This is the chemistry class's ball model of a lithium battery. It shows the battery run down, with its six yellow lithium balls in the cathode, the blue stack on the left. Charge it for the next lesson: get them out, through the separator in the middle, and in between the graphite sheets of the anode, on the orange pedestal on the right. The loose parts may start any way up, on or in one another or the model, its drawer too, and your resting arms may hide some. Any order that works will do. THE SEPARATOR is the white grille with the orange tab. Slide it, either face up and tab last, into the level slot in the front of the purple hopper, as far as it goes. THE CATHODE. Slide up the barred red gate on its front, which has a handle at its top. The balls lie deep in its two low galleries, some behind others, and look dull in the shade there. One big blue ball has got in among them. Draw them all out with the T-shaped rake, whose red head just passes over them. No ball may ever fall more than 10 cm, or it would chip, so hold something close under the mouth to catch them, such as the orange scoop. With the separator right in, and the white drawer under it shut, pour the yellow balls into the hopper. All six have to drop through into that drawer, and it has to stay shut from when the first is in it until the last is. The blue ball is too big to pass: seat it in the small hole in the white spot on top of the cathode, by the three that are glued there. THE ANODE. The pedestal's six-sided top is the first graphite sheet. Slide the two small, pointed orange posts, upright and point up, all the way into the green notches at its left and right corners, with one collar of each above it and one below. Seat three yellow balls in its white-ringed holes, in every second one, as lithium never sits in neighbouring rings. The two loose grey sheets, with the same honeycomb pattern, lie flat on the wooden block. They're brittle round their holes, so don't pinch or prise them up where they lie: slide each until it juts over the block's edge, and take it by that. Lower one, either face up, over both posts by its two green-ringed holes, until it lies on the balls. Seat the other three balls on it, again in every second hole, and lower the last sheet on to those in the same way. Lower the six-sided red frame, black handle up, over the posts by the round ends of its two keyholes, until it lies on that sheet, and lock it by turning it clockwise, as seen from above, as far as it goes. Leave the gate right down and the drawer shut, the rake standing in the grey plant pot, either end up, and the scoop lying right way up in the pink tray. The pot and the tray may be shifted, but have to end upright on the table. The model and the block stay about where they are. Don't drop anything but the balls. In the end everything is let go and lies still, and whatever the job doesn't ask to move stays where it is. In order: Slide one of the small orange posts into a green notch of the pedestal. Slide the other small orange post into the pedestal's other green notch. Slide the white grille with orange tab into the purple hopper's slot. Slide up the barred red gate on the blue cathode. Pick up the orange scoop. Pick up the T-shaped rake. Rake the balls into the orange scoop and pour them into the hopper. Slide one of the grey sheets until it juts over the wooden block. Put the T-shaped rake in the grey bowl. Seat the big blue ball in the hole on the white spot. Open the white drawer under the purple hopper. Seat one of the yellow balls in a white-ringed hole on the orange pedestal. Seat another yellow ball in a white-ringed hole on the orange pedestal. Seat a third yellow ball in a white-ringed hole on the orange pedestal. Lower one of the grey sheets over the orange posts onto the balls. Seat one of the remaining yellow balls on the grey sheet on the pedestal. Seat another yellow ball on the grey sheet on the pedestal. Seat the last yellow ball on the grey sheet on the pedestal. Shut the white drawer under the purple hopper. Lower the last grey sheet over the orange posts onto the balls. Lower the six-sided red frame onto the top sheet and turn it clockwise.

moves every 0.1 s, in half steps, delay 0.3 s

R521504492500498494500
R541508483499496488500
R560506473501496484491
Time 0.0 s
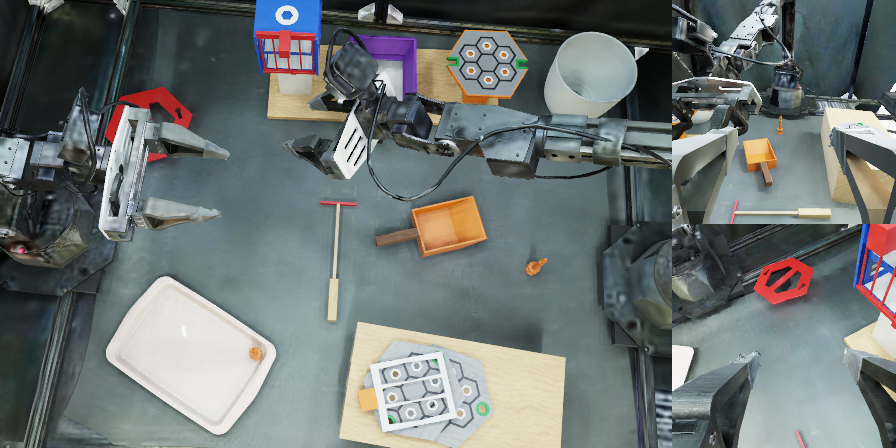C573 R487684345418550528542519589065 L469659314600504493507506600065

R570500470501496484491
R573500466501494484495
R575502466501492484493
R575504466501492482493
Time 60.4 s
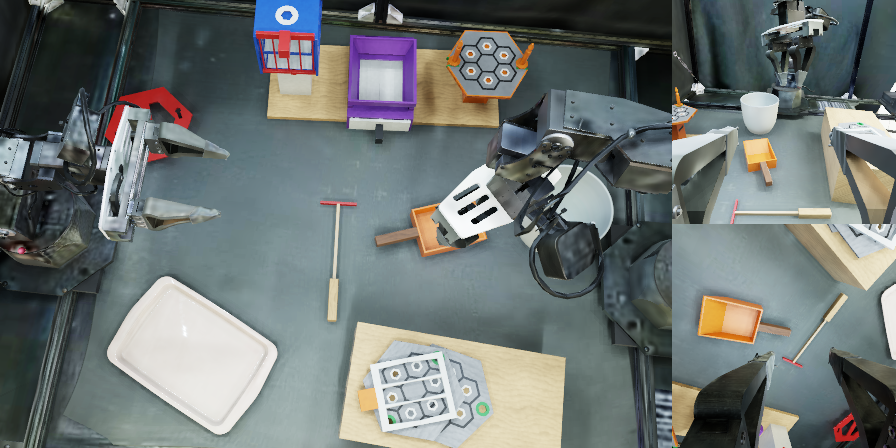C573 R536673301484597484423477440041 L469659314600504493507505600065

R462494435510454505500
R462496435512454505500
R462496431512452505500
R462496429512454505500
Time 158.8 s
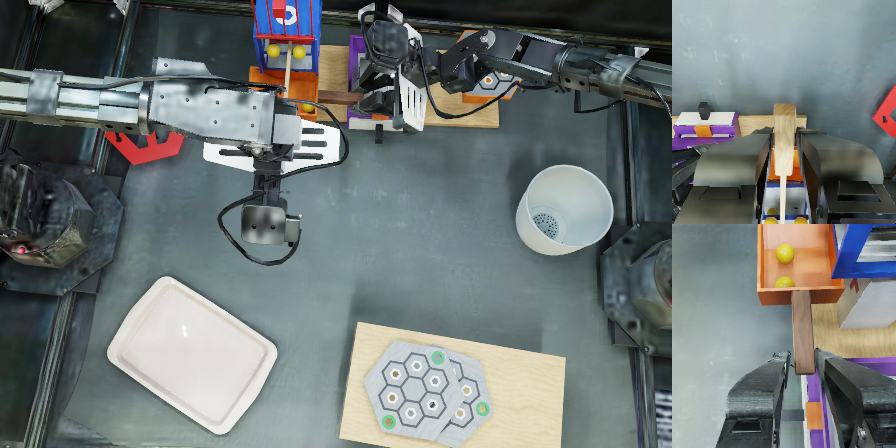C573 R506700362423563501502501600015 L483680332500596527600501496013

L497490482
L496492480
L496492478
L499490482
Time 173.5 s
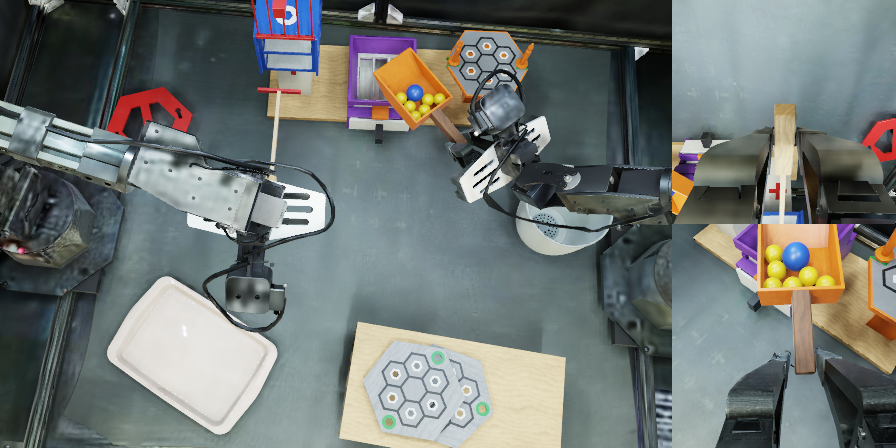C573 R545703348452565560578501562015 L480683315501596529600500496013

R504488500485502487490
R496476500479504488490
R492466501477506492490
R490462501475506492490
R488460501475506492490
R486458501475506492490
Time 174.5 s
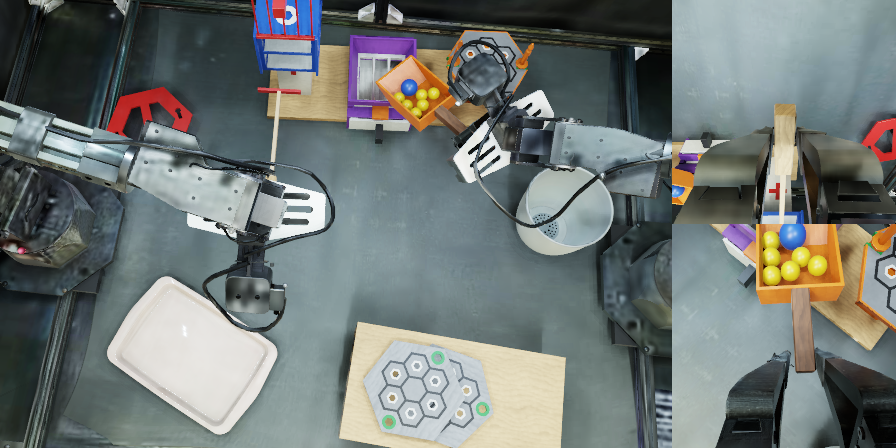C573 R547698348470585542578496563015 L480683315501596529600500496013

R481464510477502490490
R479464514477502490490
R479464514479502490490
R479464516479502490490
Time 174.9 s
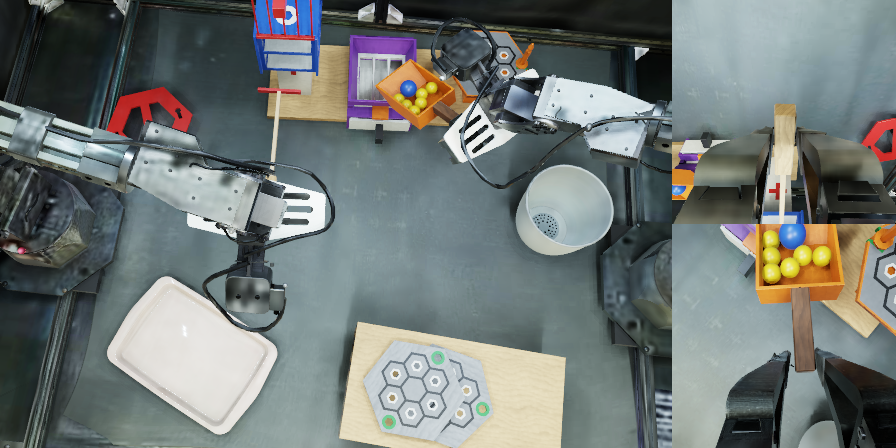C573 R546694349478592531578497562015 L480683315501596529600500496013

R481466514481500490490
R481468514483500491490
R483470513485502493490
R483470515486502495490
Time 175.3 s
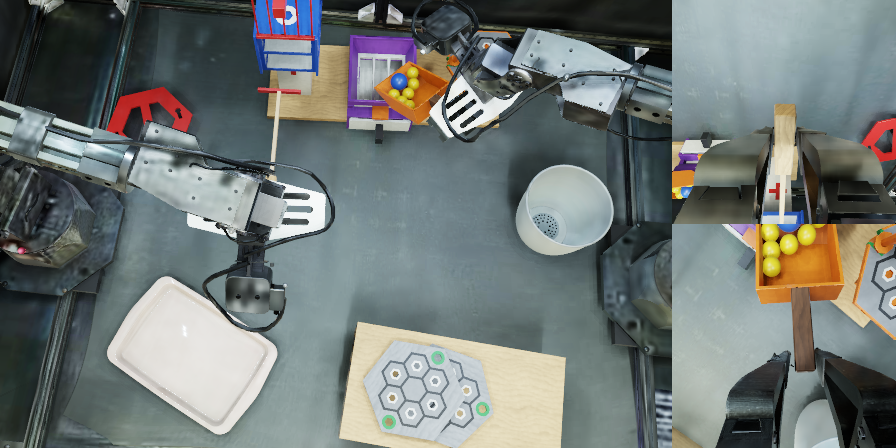C573 R544690351490598517579497562015 L480683315501596529600500496013

R483470515486500495490
R481468516488500495490
R481468516487500493490
R481466516488500495490
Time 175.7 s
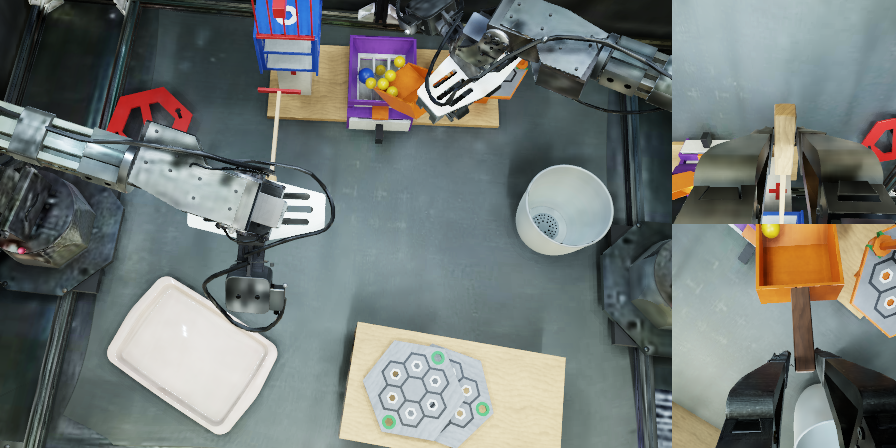C573 R543687353496600509579498562015 L480683315501596529600500496013

R481466516486500495490
R481466518488500495490
R483466517488500495490
R487472511492500499490
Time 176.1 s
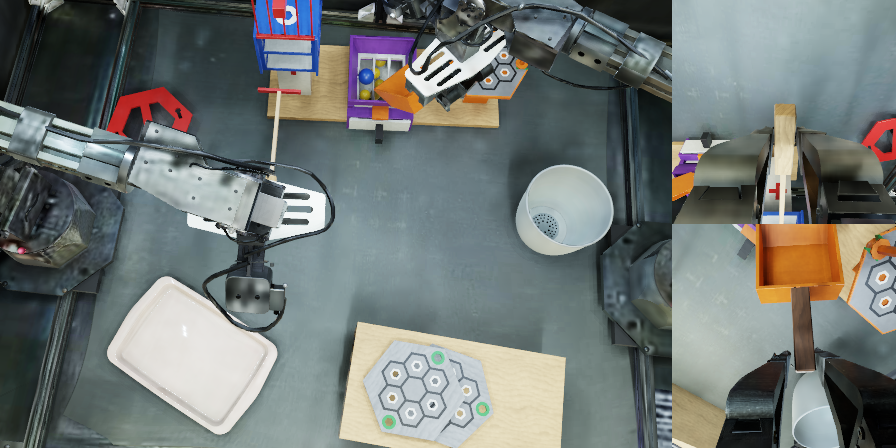C573 R541684355504600500579497562015 L480683315501596529600500496013

R491478507
R490482505500500506490
R490484503502500506490
R492484503502500506490
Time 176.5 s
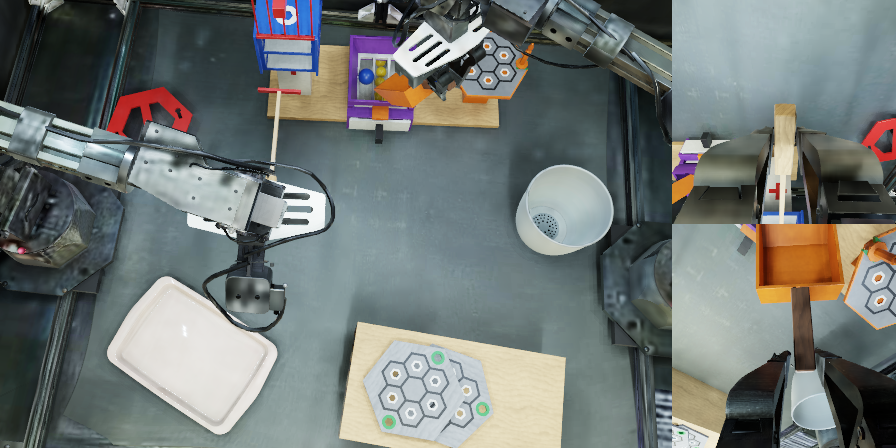C573 R539682357510599492579497561015 L480683315501596529600500496013

R494488502
R496490500
R498490502
R500492502
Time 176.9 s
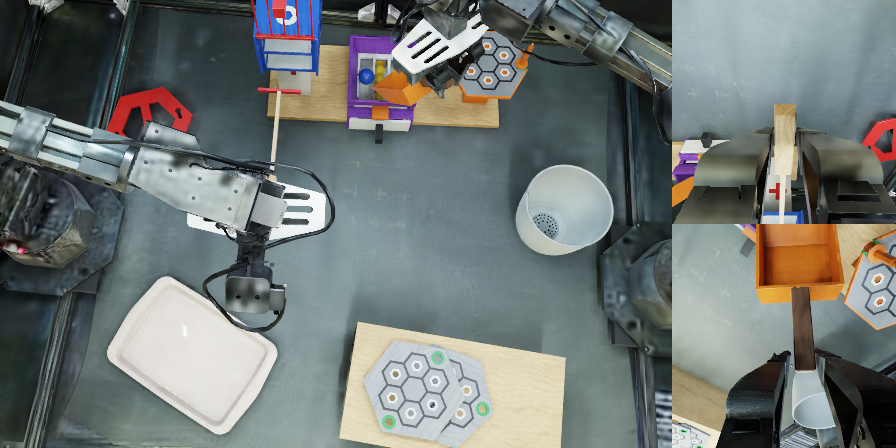C573 R539681357509599492579498561015 L480683315501596529600500496013

R500492502
R500494502
R500494500
hold
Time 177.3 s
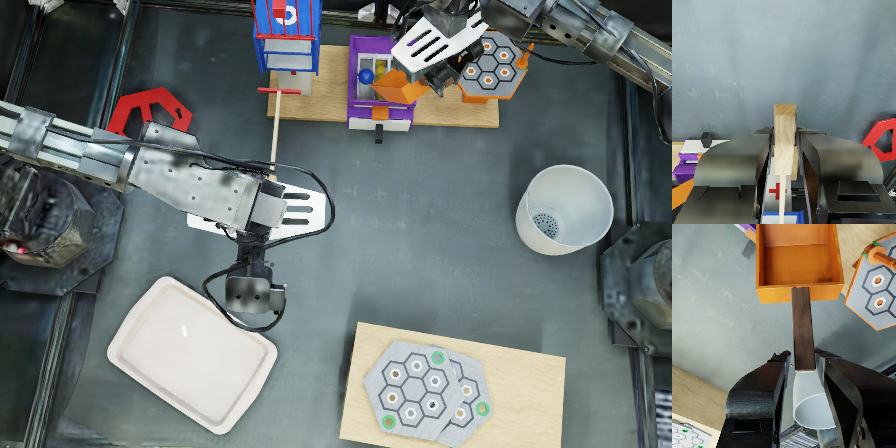C573 R538680357508599492579498561015 L480683315501596529600500496013

hold
hold
hold
hold
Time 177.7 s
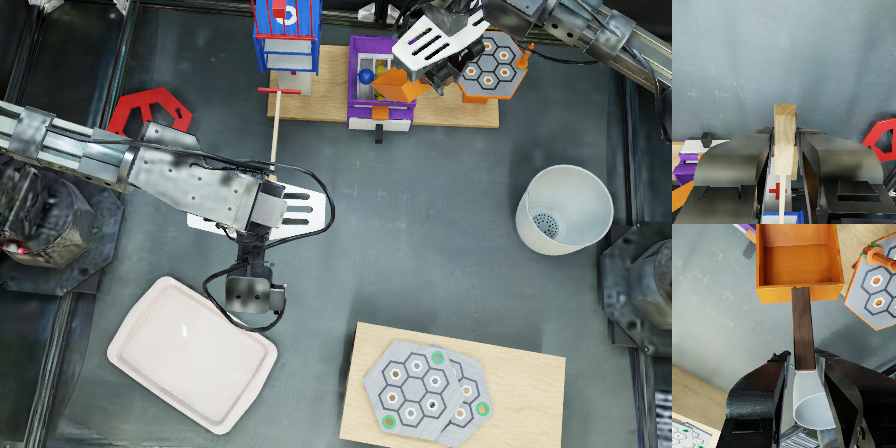C573 R538680357507599493579499561015 L480683315501596529600500496013

hold
hold
hold
hold
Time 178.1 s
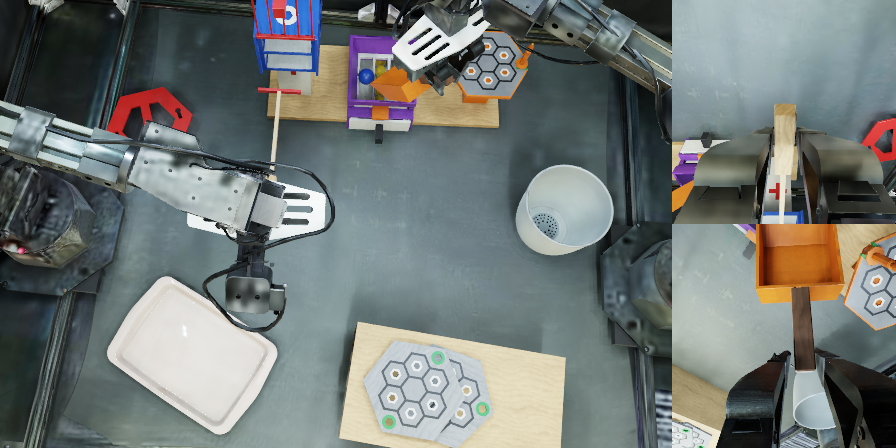C573 R538680357507599493579499561015 L480683315501596529600500496013

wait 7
R498482494 L482492499
R493460491 L464482499
R475476470504496506490 L442472499
R458504449509494511490 L429468496
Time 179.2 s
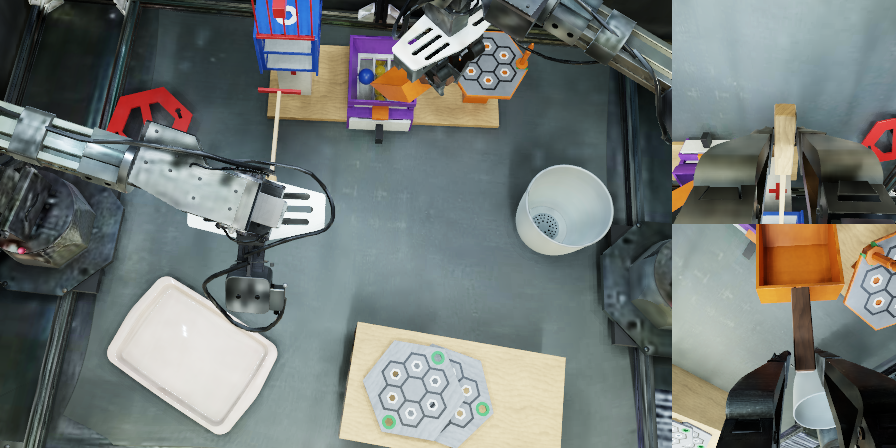C573 R538679357507599493579499561015 L480683315501596529600500496013

R449522436511492513490 L429468494
R450532434511492511490 L433470493
R455536436511494509490 L431472496
R453538436511494509490 L433472495
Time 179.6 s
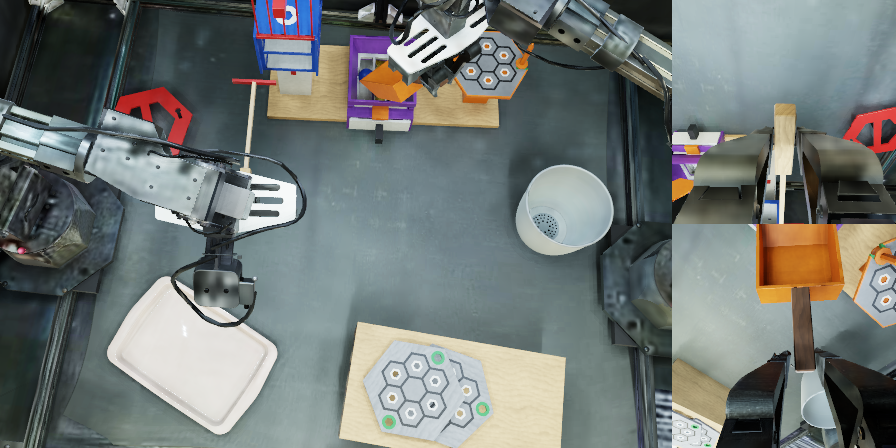C573 R532676351501600497577501563015 L469677315501596529600499497013

R468530452506496505490 L452482496
R466532451506496505490 L463488495
R464534449509496507490 L468490497
R455540440511494509490 L466490497
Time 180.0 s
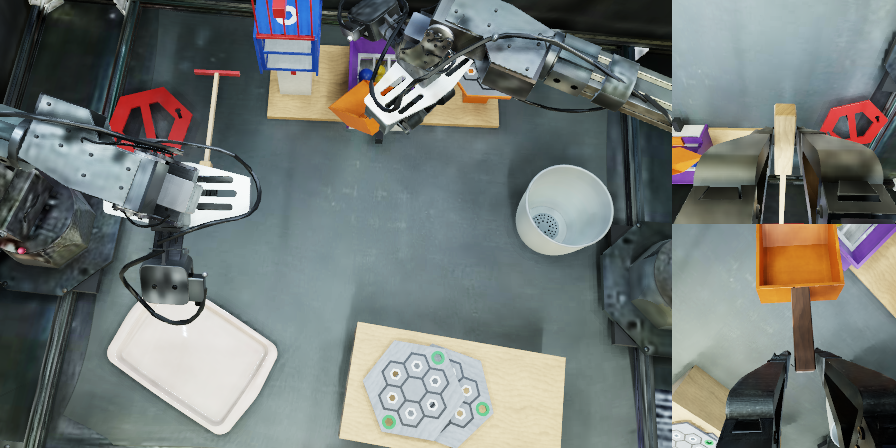C573 R525680342494600503575502566015 L460672315502596529600499497013

R466532449509494507490 L474496496
R466530451509494507490 L486502495
R464534449511496507490 L494504497
R457538441513494509490 L498506496
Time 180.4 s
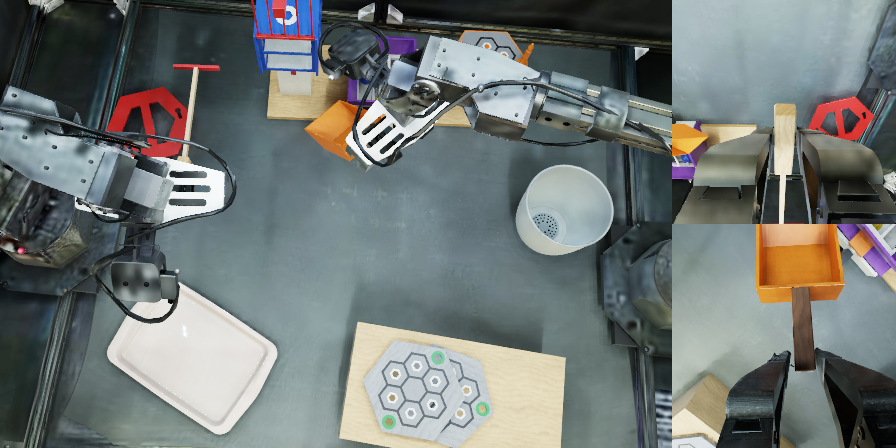C573 R518684334488599508573503568015 L454669315502596528600499497013

R466534449508494505490 L498506496
R466540449508494505490 L498506498
R464548451510496505490 L500504498
R457554441511494507490 L500504498
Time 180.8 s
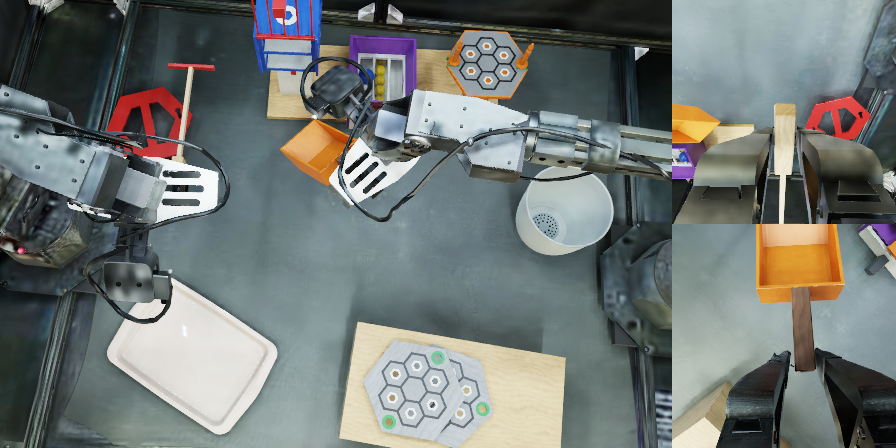C573 R510687323479597514570505571015 L453669315502596529600499497013

R468546448508494503490
R468546448508494503490
R464552449510494503490
R455554442512494505490
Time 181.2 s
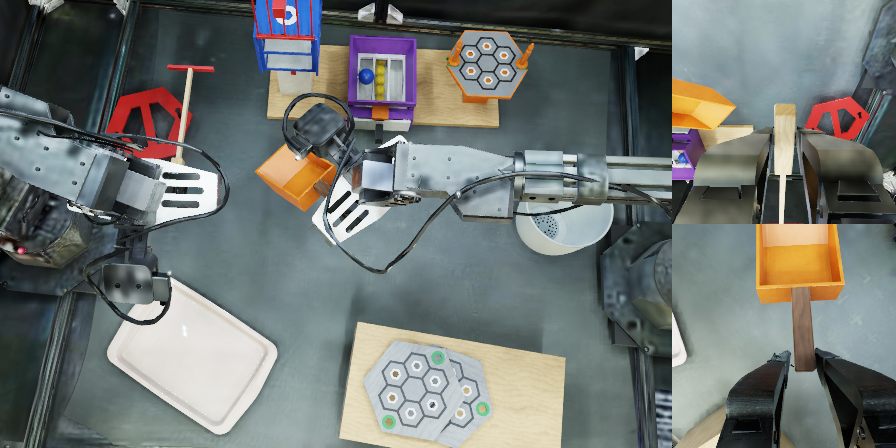C573 R504690316473595518569506573015 L453669315501596529600500496013

R466544449510492503490
R462538451511494507490
R456540449511494509490
R449542440513494511490
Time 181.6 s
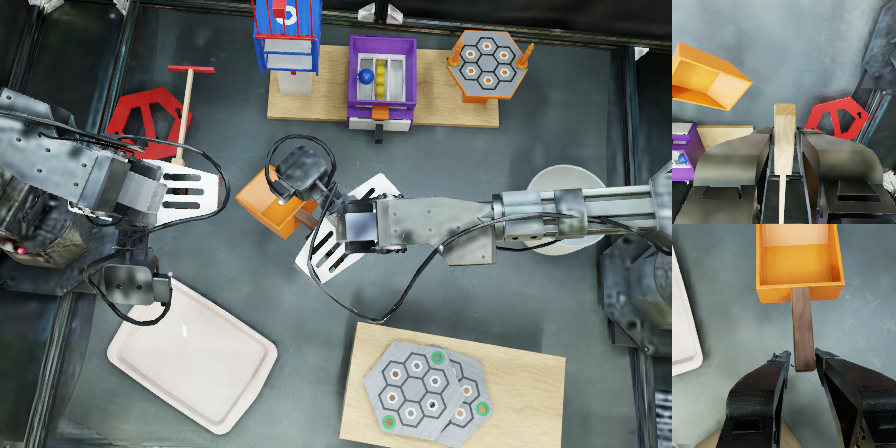C573 R497696306468592522566504575015 L453669314501596529600500496013

R462534449511492507490
R462534451511492507490
R454536450513494509490
R449542442513494511490
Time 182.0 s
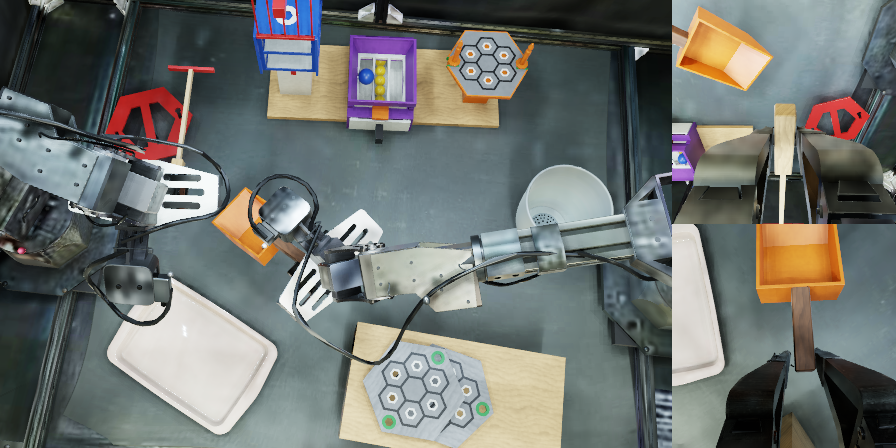C573 R490700299463589526564504577015 L453669314501596529600500496013

R462532449511494507490
R461532447511492507490
R456534447513494509490
R451540440515492511490
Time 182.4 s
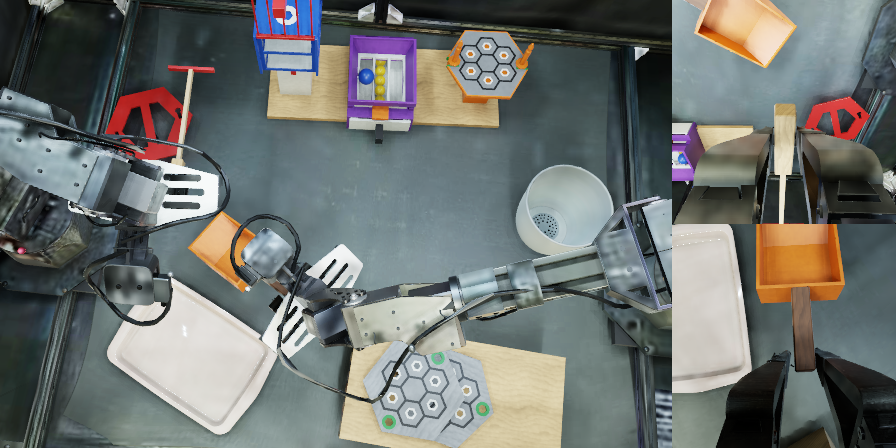C573 R483704290457585530562504579015 L453669314501596529600500496013

R462530451511492509490
R463532447511492509490
R456534447511494511490
R449536438513494513490
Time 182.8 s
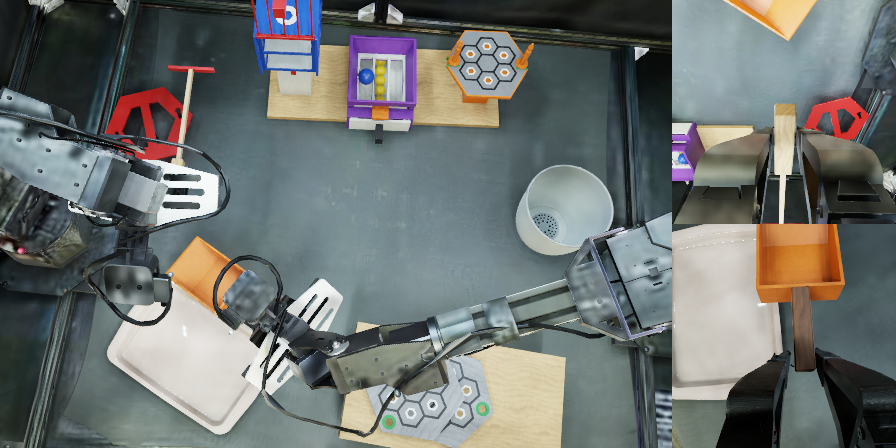C573 R476708282451580534559502581015 L453669314501596529600500496013

R464530449511494507490
R470528454511494507490
R471532462511494507490
R473532466511496507490
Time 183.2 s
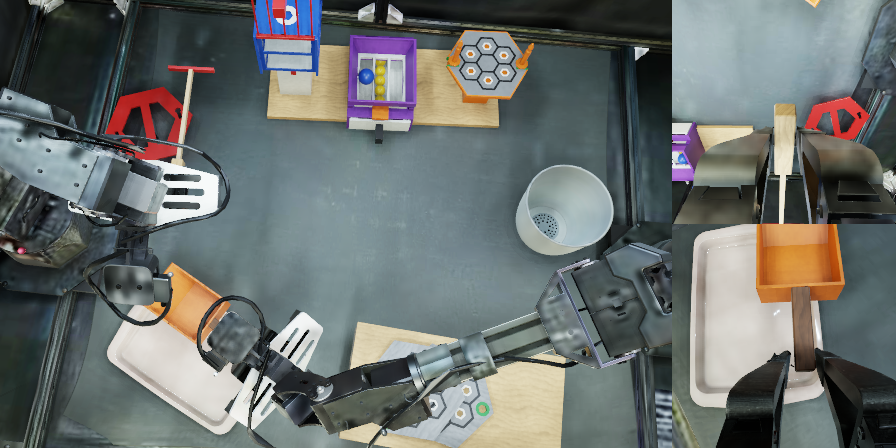C573 R468713273445575536556502583015 L453669314501596529600500496013

R477528468508496505490
R486528477506498503490
R493528487
R497526492
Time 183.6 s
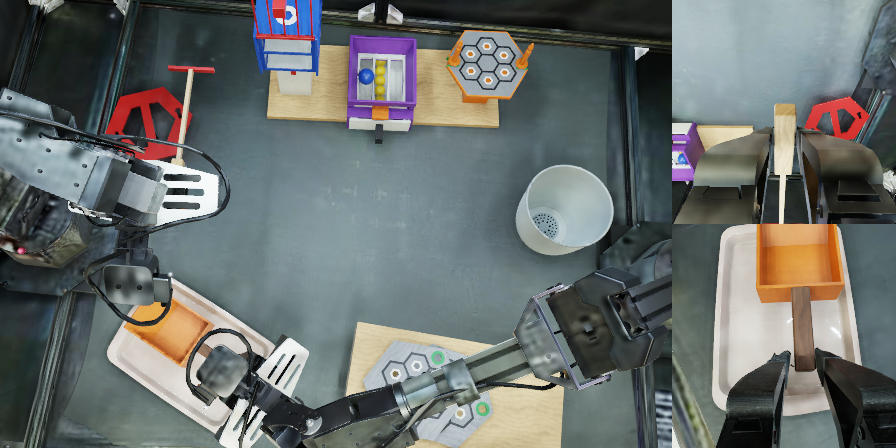C573 R463717266440571538554500584015 L453669314501596529600500496013

R500526496
R498522494
R499520492
R500516494
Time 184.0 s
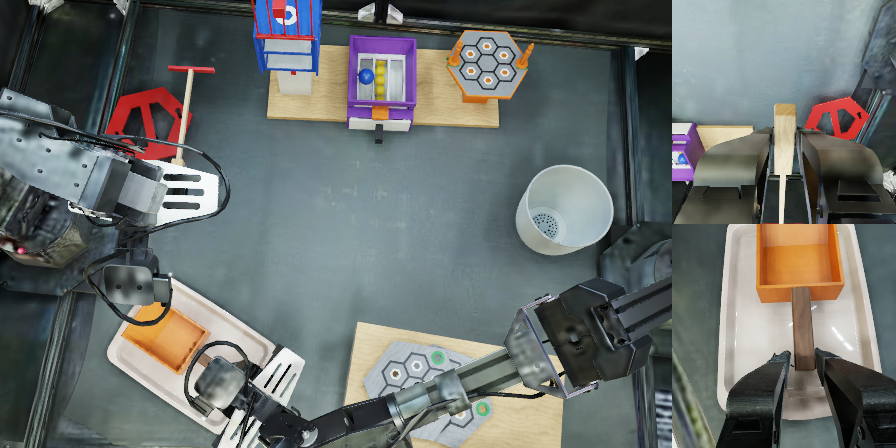C573 R462720265440570539554499584015 L453669314501596529600500496013

R500508494
R500508494
R500506494
R499506492
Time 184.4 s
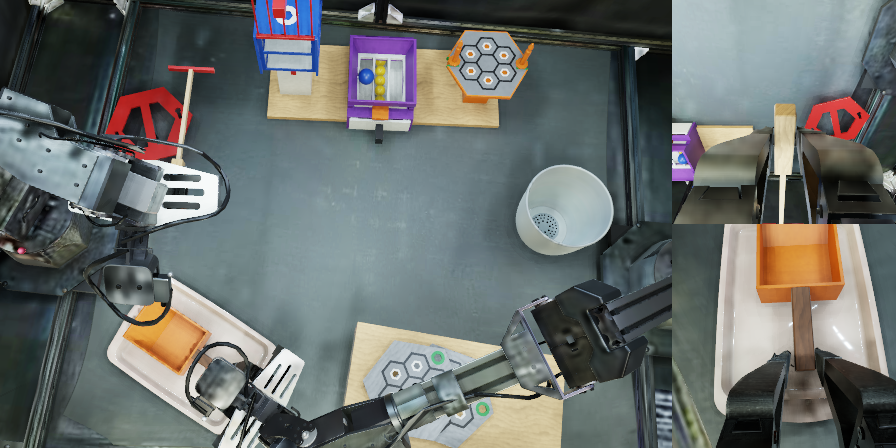C573 R462722265440570539554499584015 L453669314501596529600500496013

R499506492
R501510492
R501514494
R500510498
R500508502
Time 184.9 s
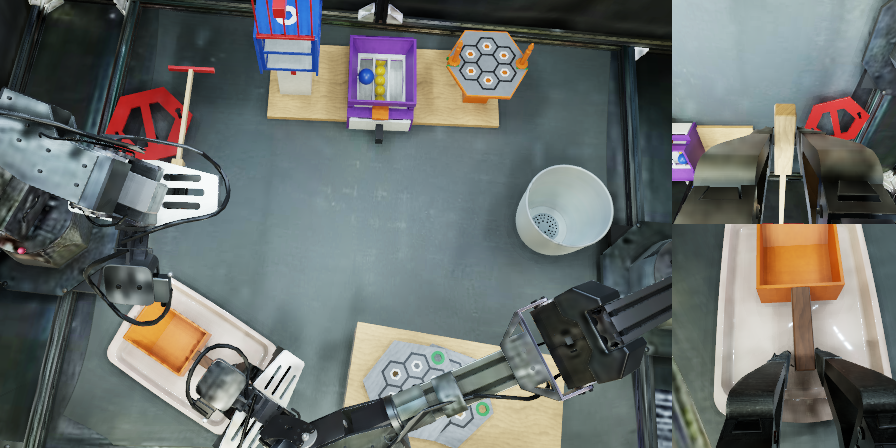C573 R462723265440570539554499584015 L453669314501596529600500496013

R500504502500500500524
R500500502500500500524
R500502502500500500518
R502502504
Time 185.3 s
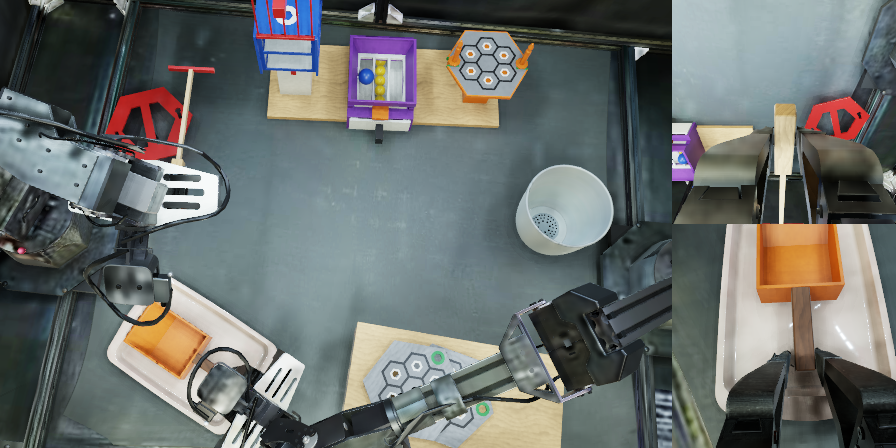C573 R462724264439569539553499585020 L453669314501596529600500496013

R502502504
hold
R502504504
hold
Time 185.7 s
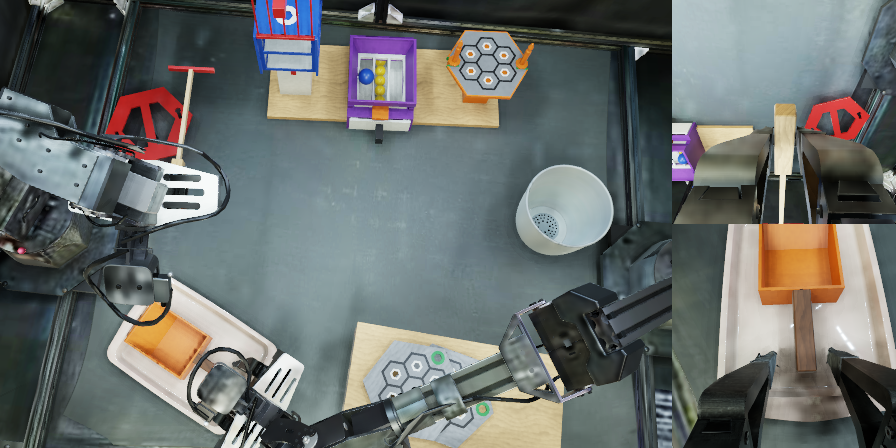C573 R462724264439569539553500585037 L453669314501596529600500496013

hold
hold
R498496502
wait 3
R500478502 L516494503497494488490
R500456502 L530486504496488474490
R515440515500498500500 L543480505493484464490
R526420528498496500500 L545478508493482462490
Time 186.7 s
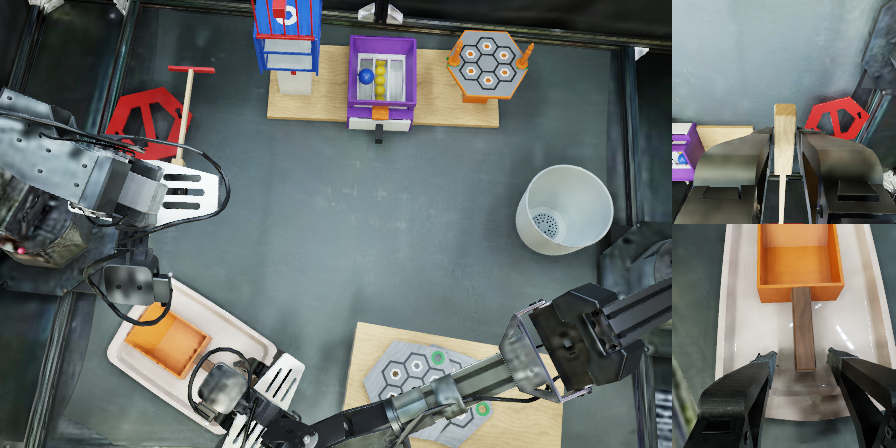C573 R462725264439569539553499585037 L453669314501596529600500497013

R524434528 L535480509496484472490
R531448536498490498500 L531482509496486476490
R545456540498482494500 L533480509496486474490
R552450544496476494500 L539478511494484470490
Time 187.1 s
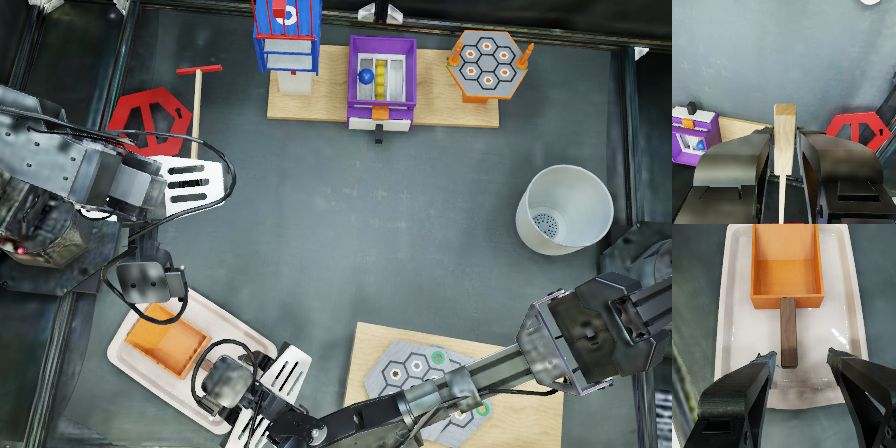C573 R465716266439570538552499585037 L460667314516595526598483505013

R537460535496482496500 L529480510494488478490
R544466526494488495500 L531480511494488476490
R554464524491488493500 L537476509494484470490
R553464516492488495500 L539476511494484470490
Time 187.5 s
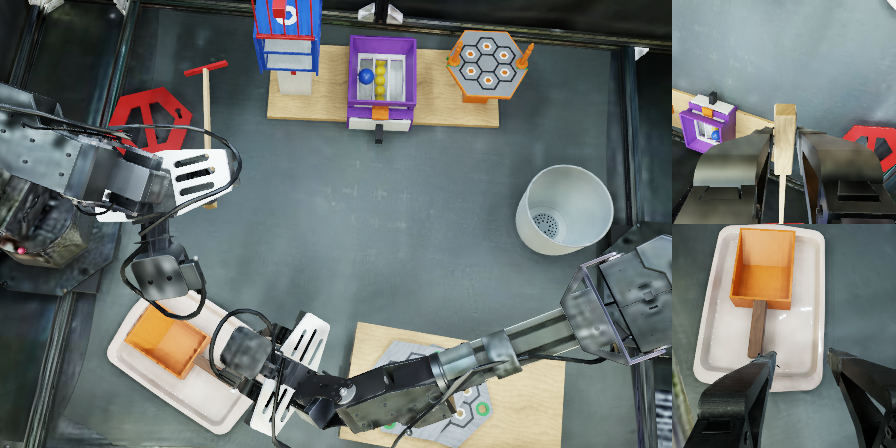C573 R473707274437572530542499591037 L465665315527593525594469514013

R554464496484506495500 L545474512491484469490
R558470475475520494500 L551470514489482467490
R546480468480518496500 L539476513492486473490
R549478456480518496500 L541474511492486471490
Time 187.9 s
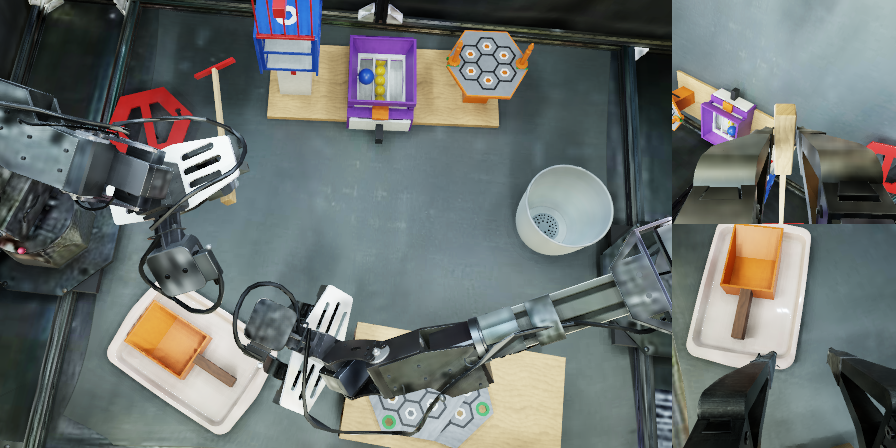C573 R481701277439576523539503592037 L472663315538589525587456523013

R556476451477522494500 L549470510489482467490
R545482458481518494500 L541474513492486473490
R547482458479518492500 L545474512490486473490
R554480453477524490500 L553474514488484471490
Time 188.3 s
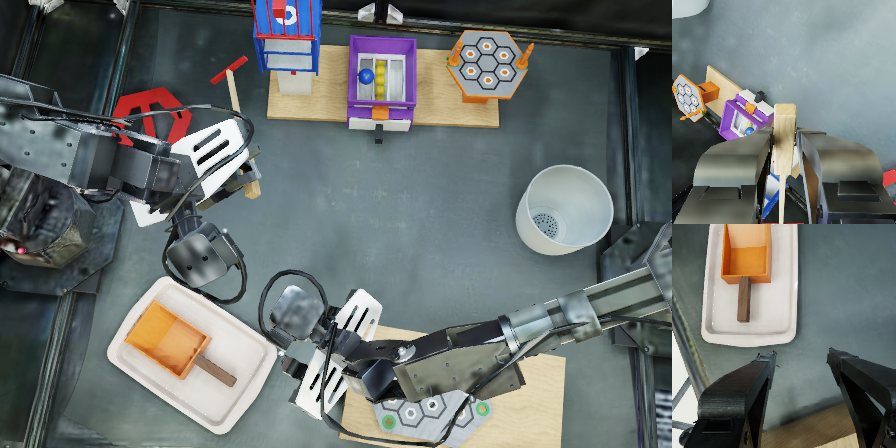C573 R489697273443579521550513585037 L478660316549584524578446532013

R545480462481518494500 L545478512490486475490
R551482458481518492505 L549474514490486473490
R558482451477522490505 L555468513487486469490
R549486458481518490500 L547470512490488473490
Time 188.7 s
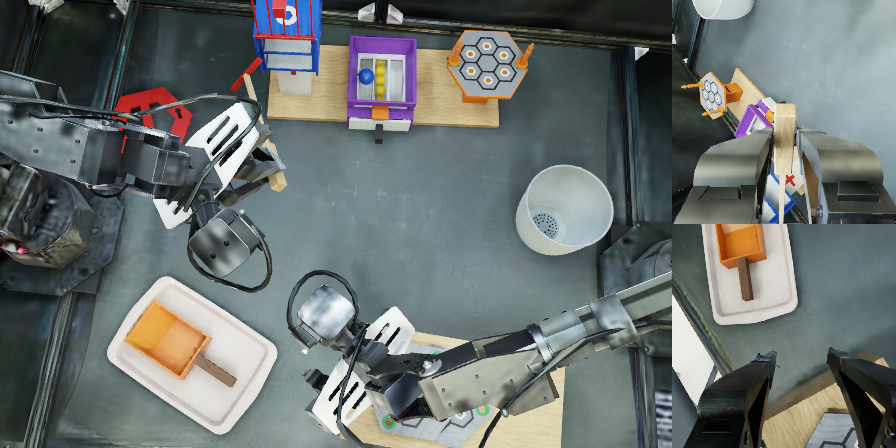C573 R498691267449584518563522574037 L486657317560576523564437543013

R552490452481516488500 L551468512488488471490
R560492449481520484500 L559464511483488467490
R551492456483518487500 L553464512486490471490
R554496451483516485500 L555462515486490471490
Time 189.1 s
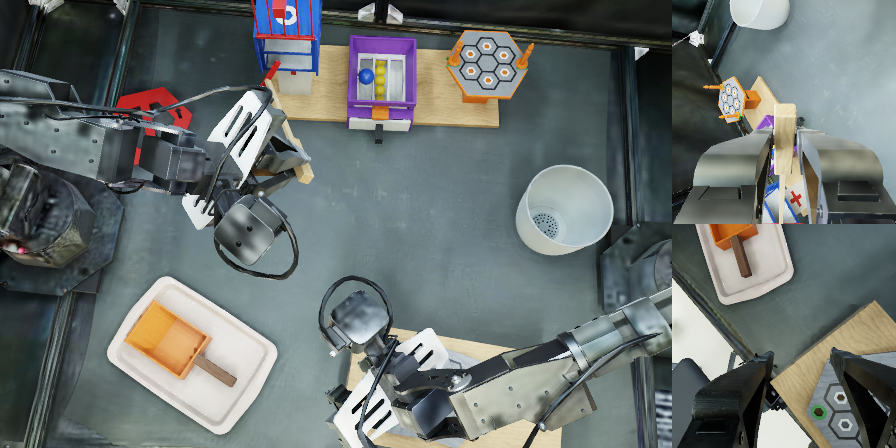C573 R506688261456589514573527562042 L494654318569569523551432552013

R560498447482520481500 L563462513483490469490
R554500453485516483500 L555464513486492473490
R556502451486516481500 L559466515484492471490
R562504447486518477500 L567464514479492468490
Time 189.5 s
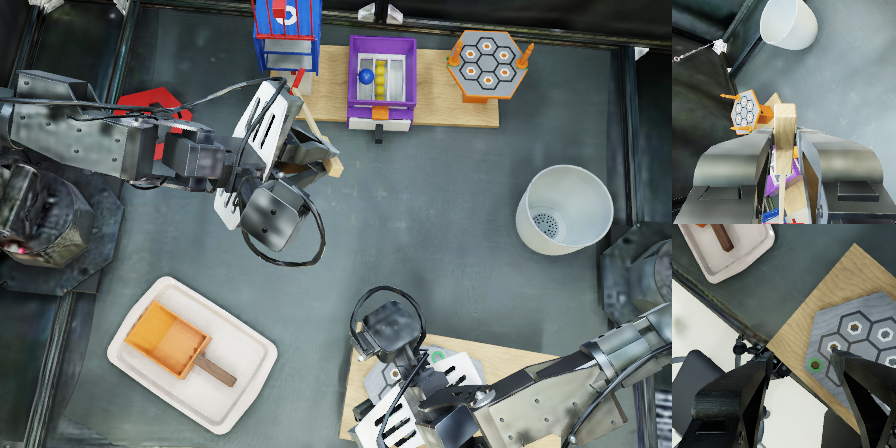C573 R516686254465593509584527548042 L503652318577560521537431562013

R552504452488516479500 L561466513484494471490
R554504449490516479500 L565470515482494473490
R560506445490518475500 L571472514477494470490
R554508449492514477500 L565474513480496474490
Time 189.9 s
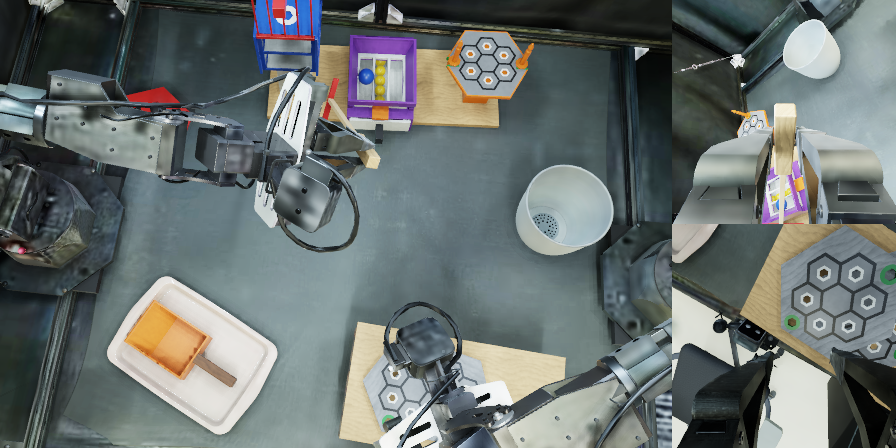C573 R526687247477597505591519536042 L513650320584551519525433570013

R552516452492512477500 L567476514480498474490
R554526449494514472500 L577480514476500474490
R547526458496512476500 L565480515478500476490
R528542470499506484500 L568482516476502476490
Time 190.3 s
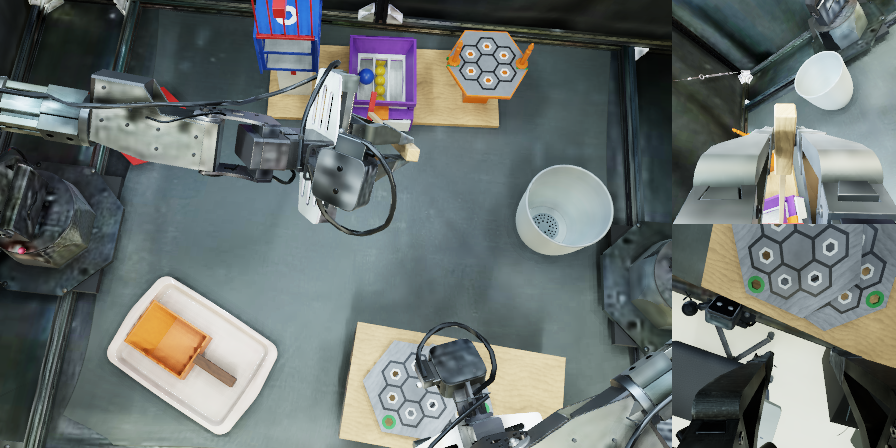C573 R534686241488599502596511526042 L523650320589543516515440578013

R512556481499502492500 L576484516474504474490
R507556489501498494500 L563480515478504478490
R509544493501498494500 L563482515476506478490
R507530493501498494500 L571482514472508476490
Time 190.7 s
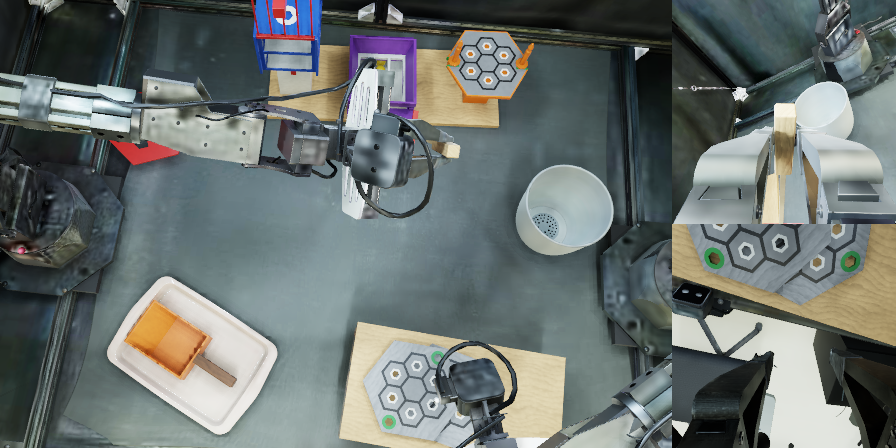C573 R540690235497600499598503518042 L537652322594534508509453588013

R507522493501498494500 L559478513476506480490
R507520493501498494500 L560478517474508480490
R510520495503498494500 L569476514472512476490
R507520493501498494500 L553476516482510481490
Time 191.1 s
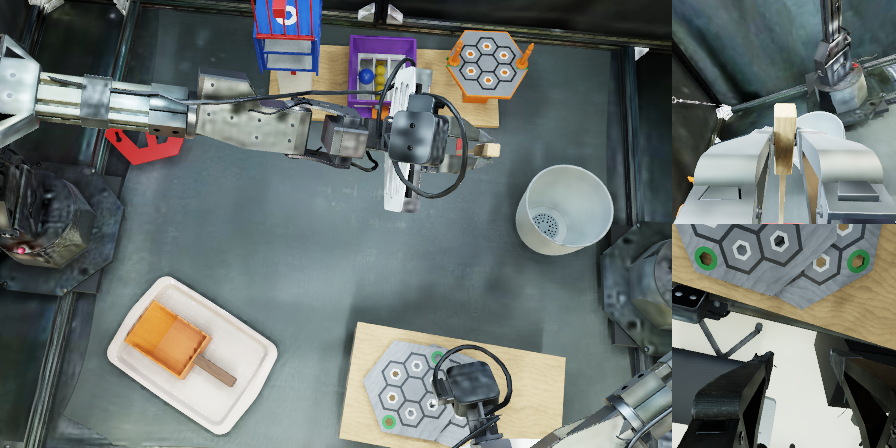C573 R540693235497600499598503518042 L546655322596527502509464593013

R508516495 L556474517480512480490
R504508498 L565474515472514478490
R502506500 L551474514478510482490
L551472514480514480490
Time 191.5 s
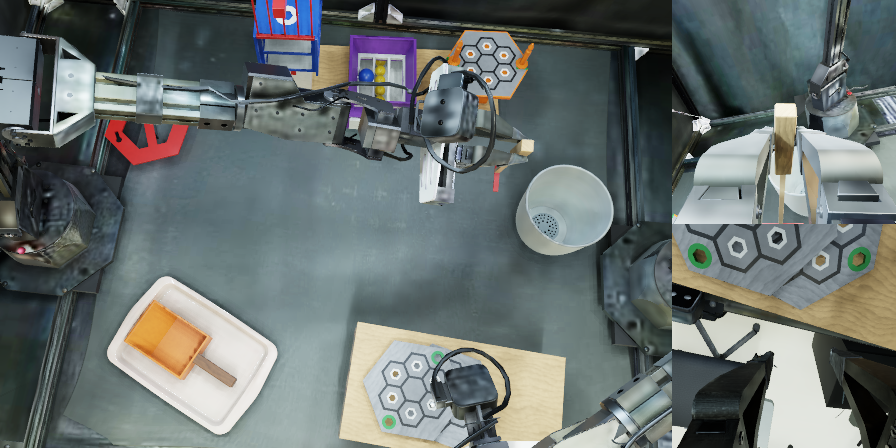C573 R541695234499600499598501519042 L558657323598518492512480597013

L561472515476518476490
L553500516478518476490
L536518517484514477490
L513530517490506481490
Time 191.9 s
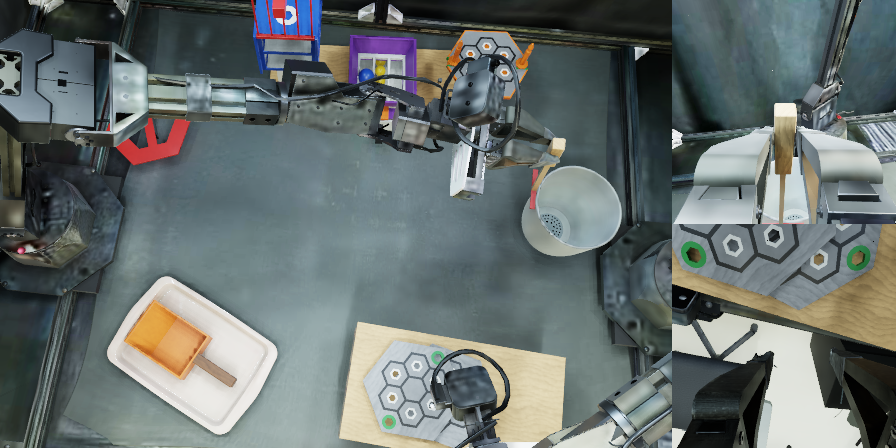C573 R541695234500600500598500519042 L568659324598510482518493598013

L499534512495502482490
L493520509497500486490
L491532507495500488490
L491534509495498488490
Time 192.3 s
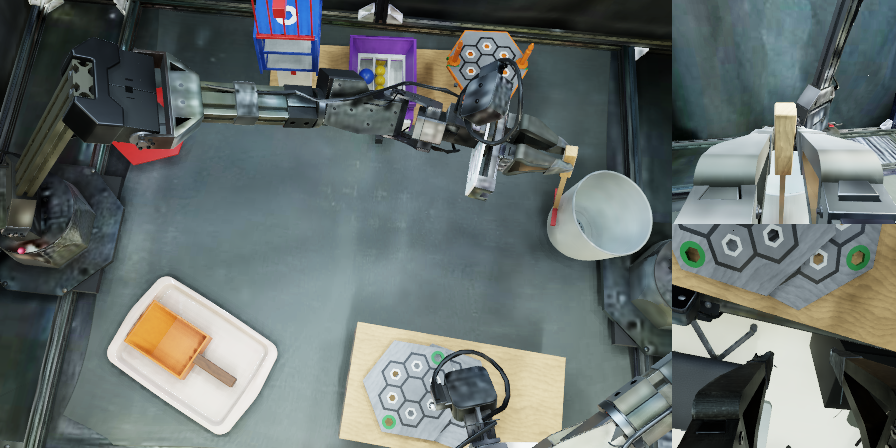C573 R541695234500600500598500519042 L574669326597500475525500597013

L491526507497498490490
L487520509497500488490
L485510509499500484490
L487502513499498486490
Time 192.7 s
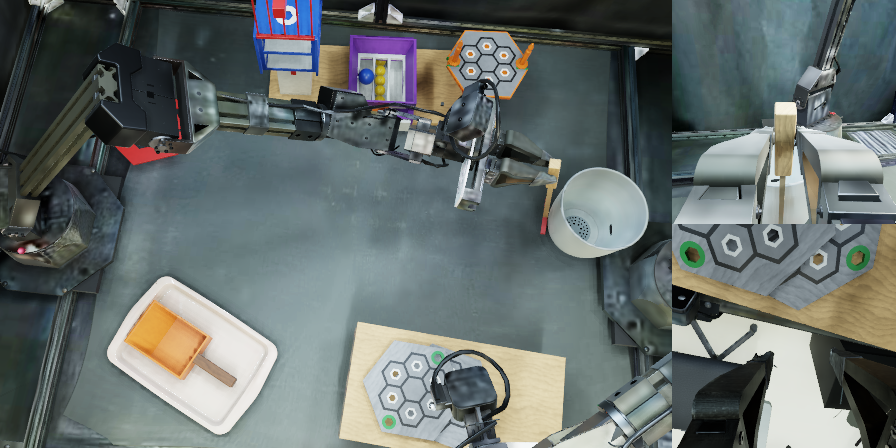C573 R541695234500600500598500519042 L573682326597496475525501597013

L485494517497498484490
L486490519497498482490
L484494521499496484490
L488492519499496488490
